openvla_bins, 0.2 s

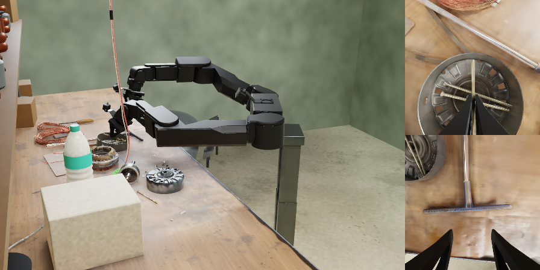R -340 -125 2164, -22 95 20, -52 -29 81, 48. L -397 -1 2015, -53 66 53, 44 -32 84, 5. Base. Camera 756, 0 -94 -34

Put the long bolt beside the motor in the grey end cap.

128 128 128 128 128 128 127 128 133 129 126 128 128 39 128 128 128
